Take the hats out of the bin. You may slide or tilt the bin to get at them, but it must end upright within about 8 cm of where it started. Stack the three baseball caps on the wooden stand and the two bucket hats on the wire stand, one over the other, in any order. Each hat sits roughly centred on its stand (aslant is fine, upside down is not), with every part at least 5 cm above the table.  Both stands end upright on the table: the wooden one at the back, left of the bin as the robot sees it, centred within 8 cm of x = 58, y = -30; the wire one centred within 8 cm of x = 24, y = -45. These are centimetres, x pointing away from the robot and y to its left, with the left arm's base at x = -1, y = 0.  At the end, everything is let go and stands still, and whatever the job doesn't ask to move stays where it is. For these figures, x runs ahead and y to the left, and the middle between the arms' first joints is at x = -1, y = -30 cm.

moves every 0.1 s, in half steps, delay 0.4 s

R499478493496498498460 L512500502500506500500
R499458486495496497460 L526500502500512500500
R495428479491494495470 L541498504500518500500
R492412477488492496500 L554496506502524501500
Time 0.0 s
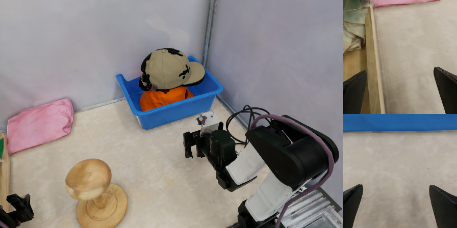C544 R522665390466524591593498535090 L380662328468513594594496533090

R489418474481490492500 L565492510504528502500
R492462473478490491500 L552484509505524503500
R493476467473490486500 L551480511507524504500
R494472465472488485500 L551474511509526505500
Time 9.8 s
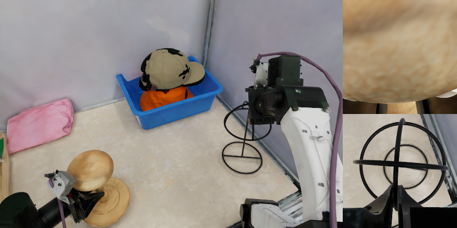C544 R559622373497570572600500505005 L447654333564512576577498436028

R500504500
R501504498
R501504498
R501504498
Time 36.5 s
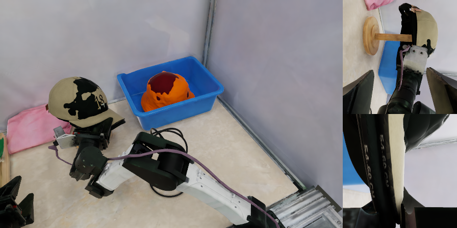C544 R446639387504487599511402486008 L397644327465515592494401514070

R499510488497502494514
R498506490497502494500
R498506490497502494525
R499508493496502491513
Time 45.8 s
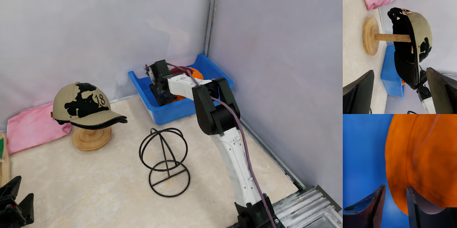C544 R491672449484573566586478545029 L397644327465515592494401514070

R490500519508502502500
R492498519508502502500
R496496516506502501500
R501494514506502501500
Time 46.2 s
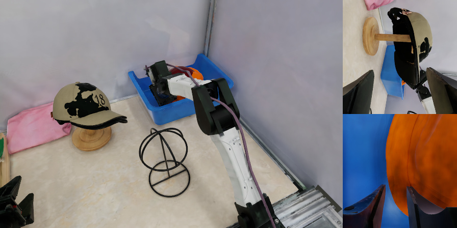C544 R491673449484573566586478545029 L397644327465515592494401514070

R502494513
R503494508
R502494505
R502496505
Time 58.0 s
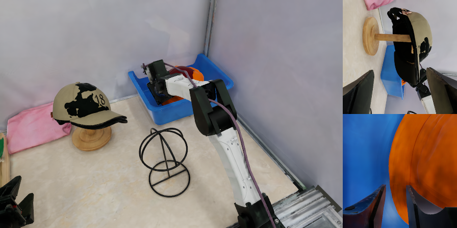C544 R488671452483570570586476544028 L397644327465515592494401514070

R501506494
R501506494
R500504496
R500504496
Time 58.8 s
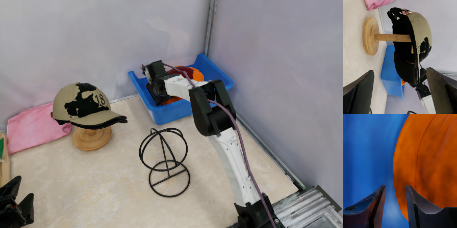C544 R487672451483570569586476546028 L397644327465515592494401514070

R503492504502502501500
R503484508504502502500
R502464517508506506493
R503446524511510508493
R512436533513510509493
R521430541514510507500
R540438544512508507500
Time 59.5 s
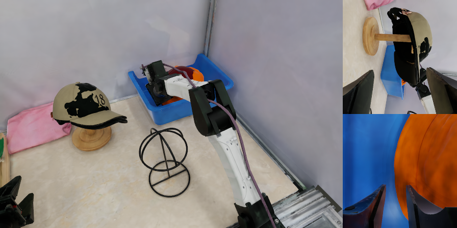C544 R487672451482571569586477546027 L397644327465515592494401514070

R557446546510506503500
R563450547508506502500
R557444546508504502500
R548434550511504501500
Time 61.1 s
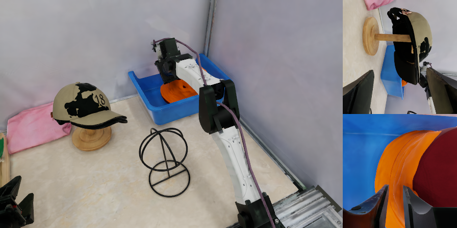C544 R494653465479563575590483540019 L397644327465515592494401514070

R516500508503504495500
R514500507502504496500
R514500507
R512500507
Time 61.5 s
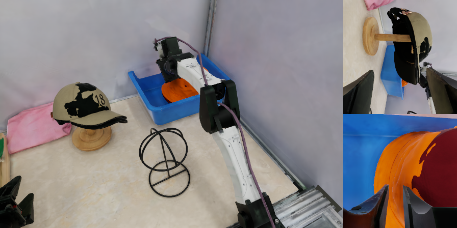C544 R496652466479562575590482540019 L397644327465515592494401514070

R512500507
R512502504
R512502504
R512504504
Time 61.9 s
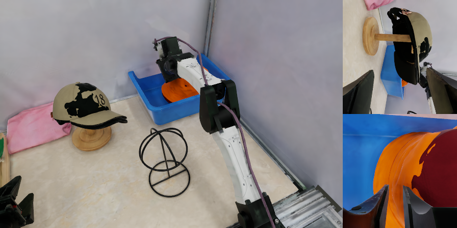C544 R496652466479562576590482540019 L397644327465515592494401514070

R510504503
R510504503
R511504501
R509506500
R507506499
R507506499
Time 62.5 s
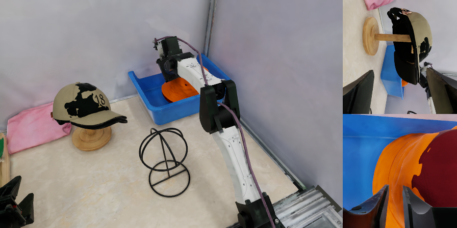C544 R496651467479561576590481539019 L397644327465515592494401514070

R507506499
R507506499
R507506499
R507506499
R505506498
R501512494
R497518489497500496500
R489532478496500495500
R480544469495498493500
R471554460493498492500
R463552458493496492500
R459546453492496494500
R449556442487492495500
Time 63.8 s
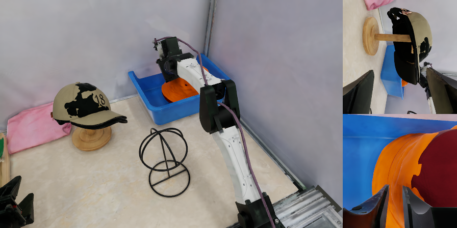C544 R496653466480562576590481539018 L397644327465515592494401514070

R449556442484490496500
R447566434479488498508
R445564433478488500507
R443568429476486499506
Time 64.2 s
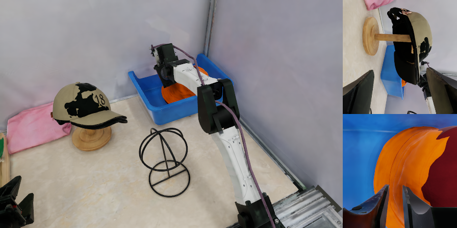C544 R495657464485561578590476536018 L397644327465515592494401514070

R448564432475486500500
R449560434477486501500
R448562436477486501500
R446566435476486503500
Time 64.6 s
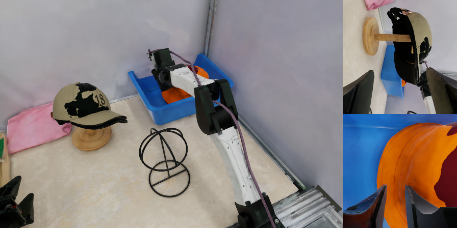C544 R493661463487561578590473535025 L397644327465515592494401514070

R449566434474484502500
R446568435474484502500
R447572434474484502500
R445574433474484502500
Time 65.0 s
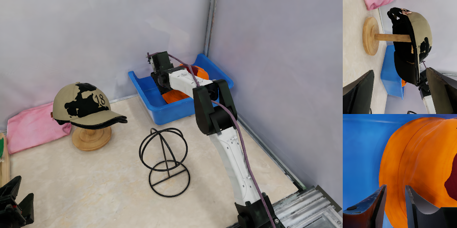C544 R493663461489562578589472535025 L397644327465515592494401514070

R445574433474484502500
R448568436474484502500
R449562439476484503500
R447560438476484503500
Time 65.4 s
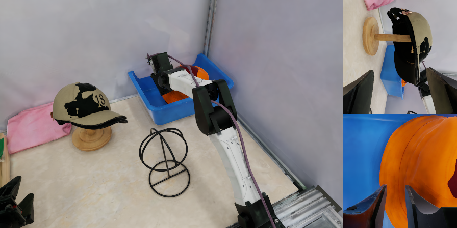C544 R493664461489562577589472535025 L397644327465515592494401514070

R447560438475484505500
R447560438475484505500
R450554444478484504500
R453530460485486508500
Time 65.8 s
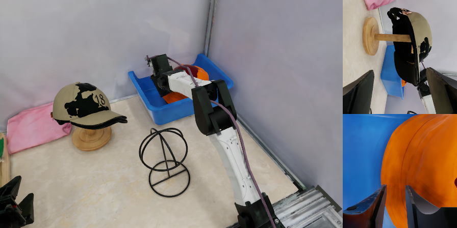C544 R493666460489563577589472535025 L397644327465515592494401514070

R460508477492488511500
R463484494500492513500
R468466510506494514500
R471460516511494513500
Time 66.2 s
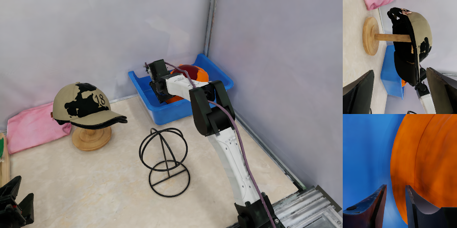C544 R492674455491570571587472540026 L397644327465515592494401514070

R475458518513496509500
R479460518512498507500
R485462519512498507500
R491464518512500504500
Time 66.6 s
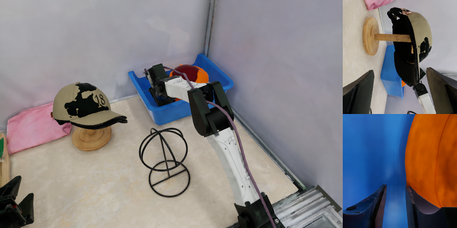C544 R490679451488575565587476543026 L397644327465515592494401514070

R497470514510500503500
R502474510506502501500
R503478508
R504480505
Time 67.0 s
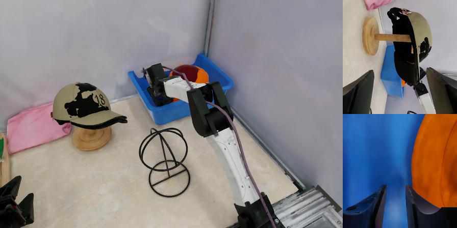C544 R488677451485573566587478545026 L397644327465515592494401514070

R505486503
R508496497
R508496497
R508496497
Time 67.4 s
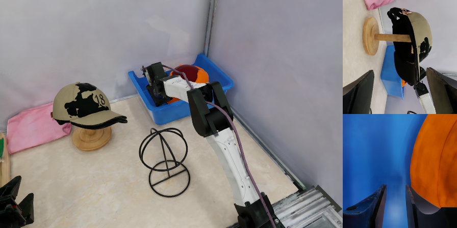C544 R487675453484571569587478544026 L397644327465515592494401514070

R506498497
R506502497
R505506496
R505508496
R502508496
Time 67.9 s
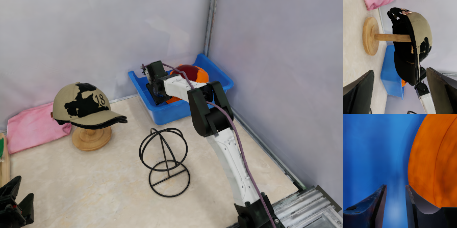C544 R487674453484570569587477543026 L397644327465515592494401514070

R502508496
R501506498
R501506498
R501506498
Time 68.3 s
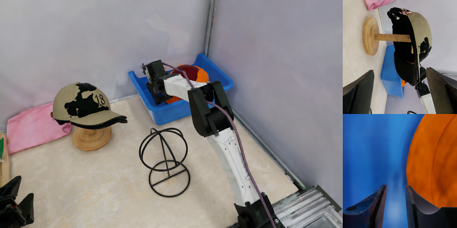C544 R487673453484570569587477543026 L397644327465515592494401514070

R501506498
R501506498
R512506504500498500506
R521508507498498499506
R538512513498498499510
R551510523501496498507
R551510523501496498507
R541506521503494499500
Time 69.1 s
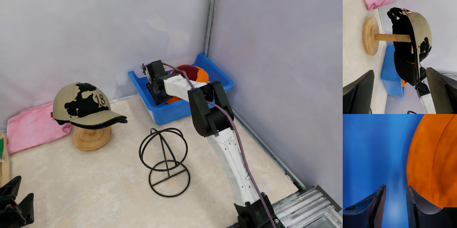C544 R487674453485571569587477543029 L397644327465515592494401514070

R543492525506496497500
R544476528512498495500
R547460531517498493500
R549444535522500493500
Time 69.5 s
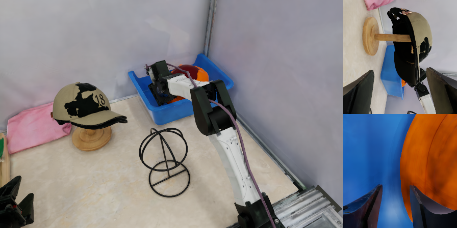C544 R490675453483572568587478545038 L397644327465515592494401514070

R548434541527498492500
R545428547531498489500
R535436541532494487508
R531446539533492484508
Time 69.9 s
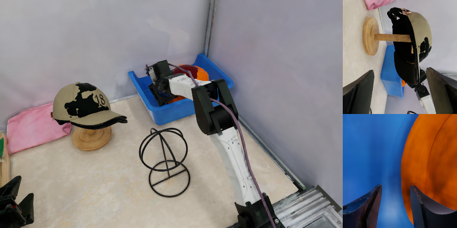C544 R491674453480572567584478549038 L397644327465515592494401514070

R526460532532490478517
R526464532533488477512
R523468533535488473524
R525472534536490471517
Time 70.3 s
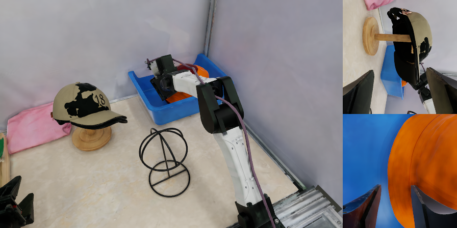C544 R493665455479565573582471549043 L397644327465515592494401514070

R523472533538490470530
R525466538541490470519
R528462542537496477514
R534458547533502484500
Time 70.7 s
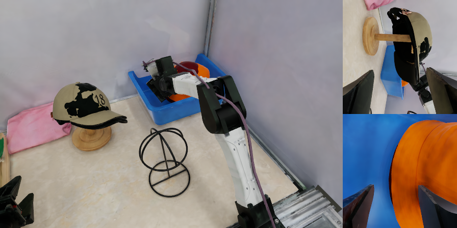C544 R492663455476561576574461555065 L397644327465515592494401514070

R533464545527506487500
R533470540523508492500
R532472537522508493500
R531474536521508495500
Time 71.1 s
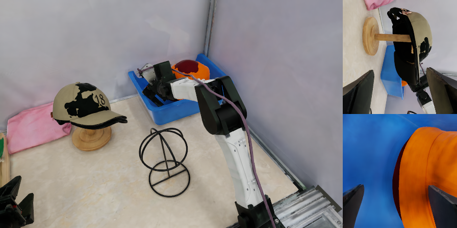C544 R491663454475557578565450557087 L397644327465515592494401514070

R530478534517510498500
R529480531514510499500
R530482529513510500500
R531484528512510499500
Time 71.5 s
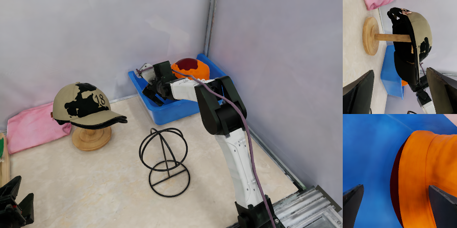C544 R491662455476555580562445556088 L397644327465515592494401514070

R527488526512508499500
R527492521507508499500
R525496518505508498500
R525502513503506499500
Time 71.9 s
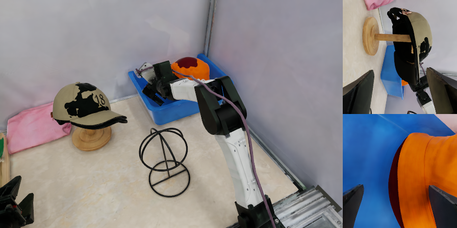C544 R491660456476552582562443554088 L397644327465515592494401514070

R524506510501506498500
R523510508498506499500
R522512505496506498500
R521514502495506497500
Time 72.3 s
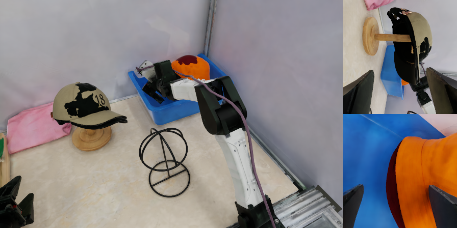C544 R491658458476548584563441551088 L397644327465515592494401514070

R521516502495506497500
R521516502495506497500
R520516501495506497500
R520518501495506497500
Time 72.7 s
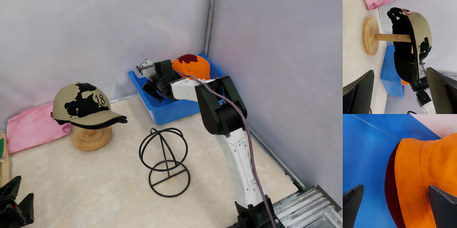C544 R491657459476547585563441550088 L397644327465515592494401514070

R520518501495504497500
R522518500496502491500
R524520501498500483500
R528522503502494471500
R531524505504490459500
R534526504507486452500
R536526505507484447500
R538524504507480447500
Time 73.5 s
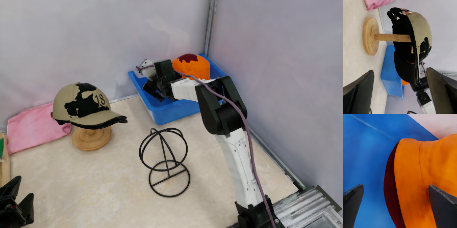C544 R492657459477546586561438550088 L397644327465515592494401514070

R541524504505478448500
R540516505504478450500
R540508505505476453500
R537492511509478457500
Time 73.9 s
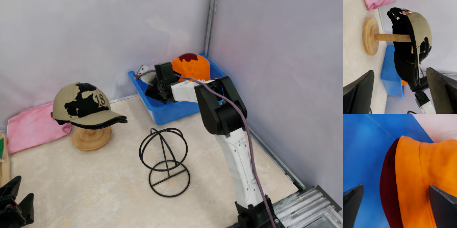C544 R493658459477546586543426552088 L397644327465515592494401514070

R535476514513478462500
R532460521518478466500
R530444525522478471500
R524428524524478476500
